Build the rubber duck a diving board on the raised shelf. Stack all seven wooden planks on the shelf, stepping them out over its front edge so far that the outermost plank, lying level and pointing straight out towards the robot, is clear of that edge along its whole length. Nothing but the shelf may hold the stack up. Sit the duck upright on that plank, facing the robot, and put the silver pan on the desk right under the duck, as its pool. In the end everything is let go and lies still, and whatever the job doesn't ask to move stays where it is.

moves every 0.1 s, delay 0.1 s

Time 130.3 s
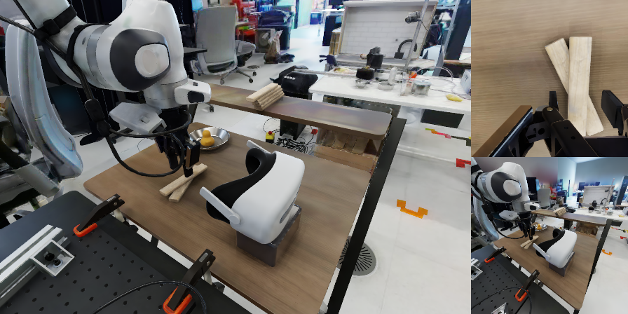C532 R462587374499600500423500564048e431434307

R502518509
R503516509
R503516510
R503516510
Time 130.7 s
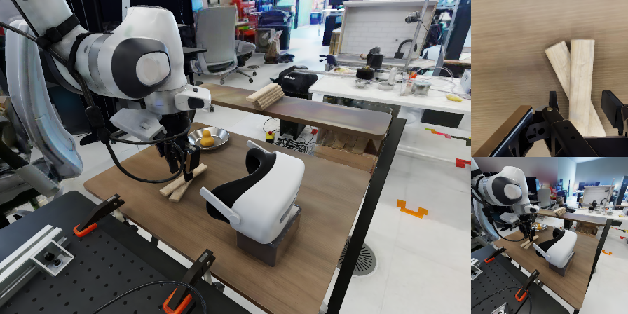C532 R462589373499600500423499564048e432435308

R503514510
R503513510
R503511510
R503510510
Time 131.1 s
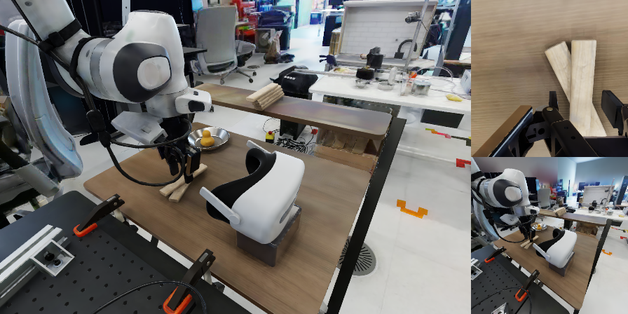C532 R462591374499600500423499564048e432436309

R503509510
R503509510
R503508508
R501507506
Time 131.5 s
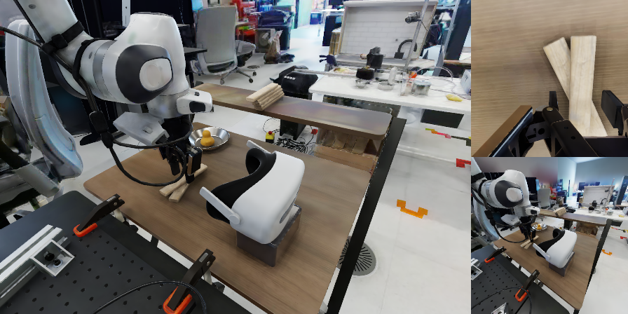C532 R463592375499600500423499564048e433437310

R501504503
hold
hold
R500497499
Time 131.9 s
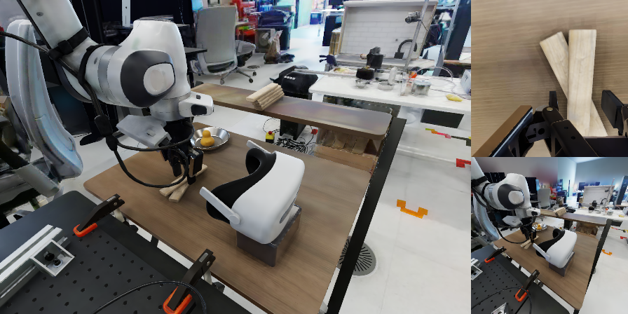C532 R463594376499600500423500564048e433439312

R499497499
R499498499
R499498499
R499498499
R499498499
R499498499
R499498499
R499498499
R499498499
R499498498
R499498498
R499499498
R499499497
R498500497
R499500497
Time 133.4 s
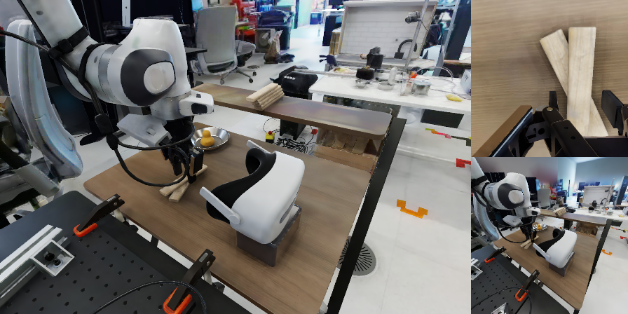C532 R463593377500600500423500564048e433439312

R499500498500499500460
R500499499500499500460
R500499500500499500460
R500500501500499500464
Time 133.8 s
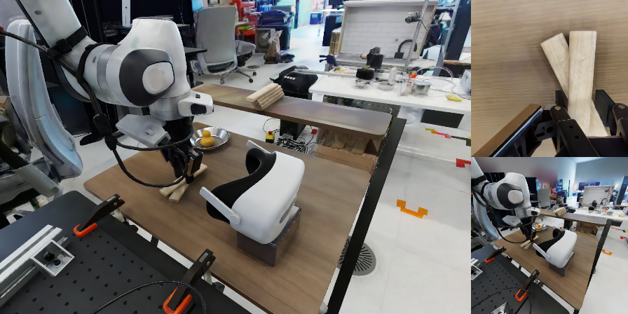C532 R463593376500600500423500564031e433438311

R500500500500499500474
R500500500500500500476
R500500500500500500476
R500500501500500500476
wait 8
R501492500
R501483500
R506461503
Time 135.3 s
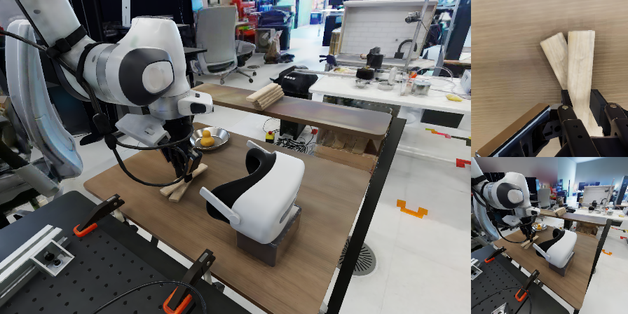C532 R463593376500600500423500564023e432437311

R510441503
R517426507499498500490
R524417509
R530417512500497501490
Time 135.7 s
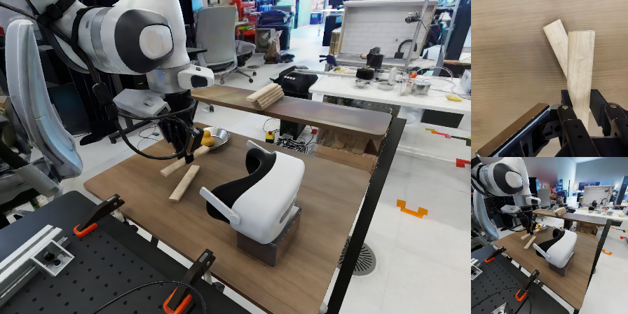C532 R466577379501600500422501563023e429431304

R533420514500497502490
R540430519500497502490
R546438525500497503490
R556454533500497503490
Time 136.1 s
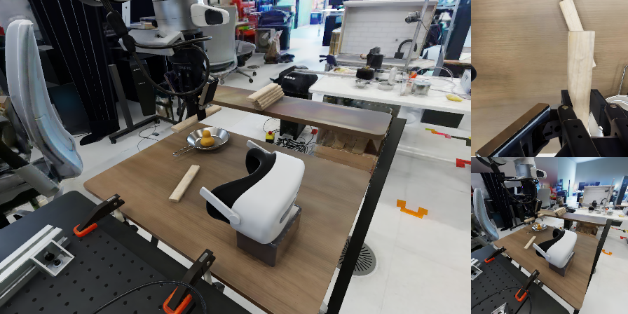C532 R476552383503600500421502561023e426425295

R564468539500497504490
R570487544499497504490
R574502549499497504490
R570513548499497504490
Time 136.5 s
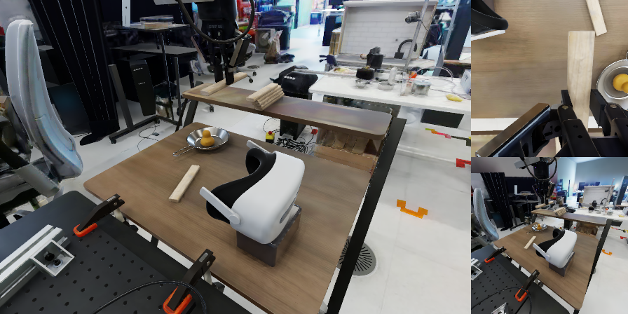C532 R494537391504600500419503559023e430428297

R565518547500497504490
R553519540500498504490
R543516534500499504490
R530513526501499504490
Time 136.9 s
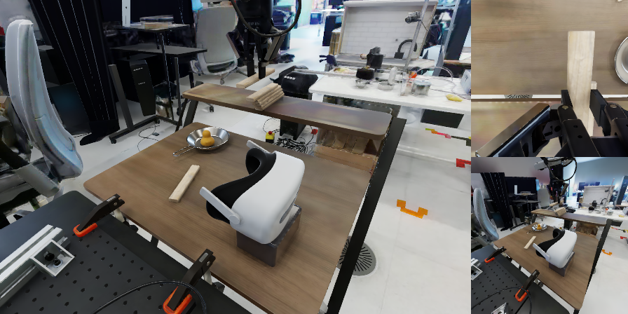C532 R511538401503600499418503557023e440439307

R521511521501499504490
R513510515501499504490
R508509511501499504490
R505509508501499504490
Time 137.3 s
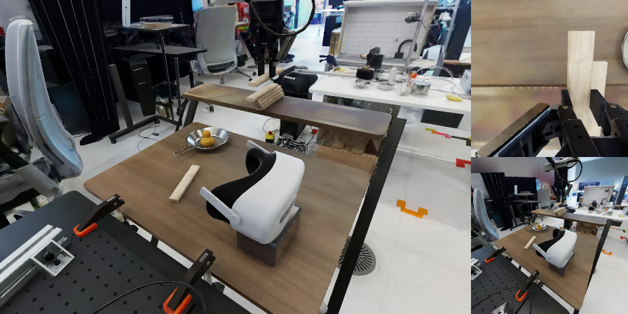C532 R516539405503600499418503556023e444445312

R504509506501500504490
R503510505501500504490
R503510505501500504490
R503510504501500503490
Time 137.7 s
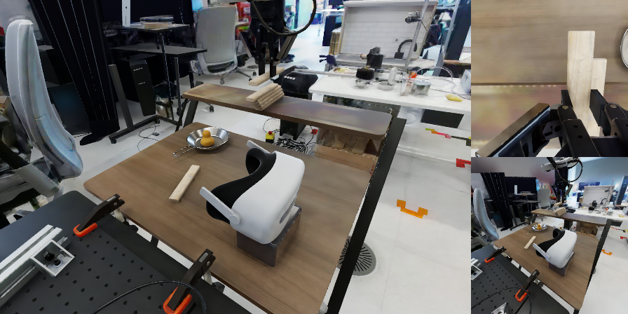C532 R516539406502600499418502556023e445446312

R503507503
R502503502
hold
R499497501
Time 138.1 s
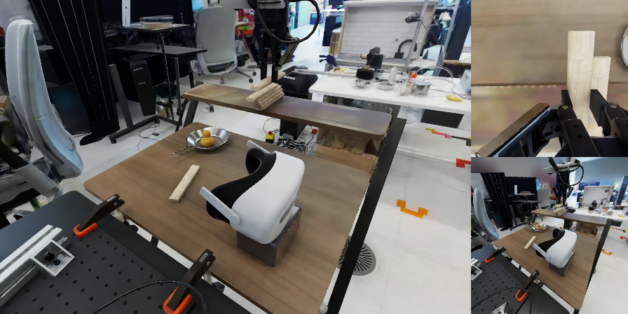C532 R518542407500600499418500557023e447449313

R498497500
R498499500
R498500499
R498500499
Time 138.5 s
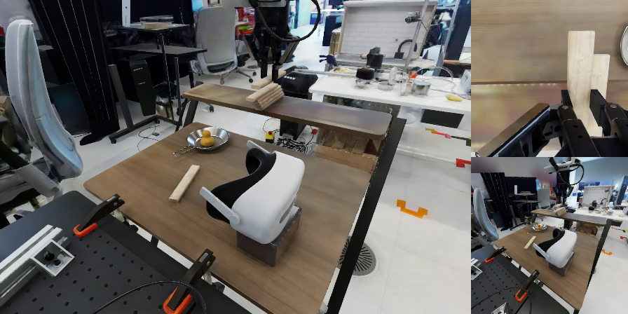C532 R518541407500600500417500556023e447449314

R498500499
R498500498
R499500498
R499500498
R499500498
R499500498
R499500498
R499500498
R499500498
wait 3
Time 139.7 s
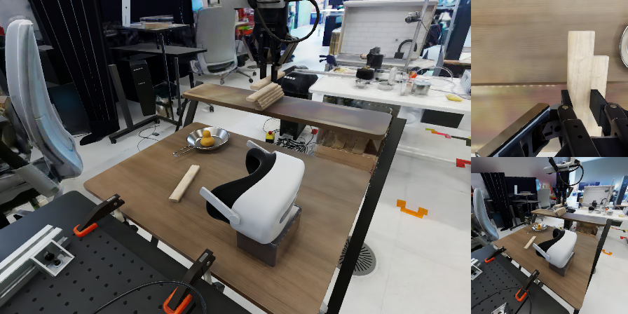C532 R517542407499600499417500556023e447449314

R500498499
hold
hold
hold
hold
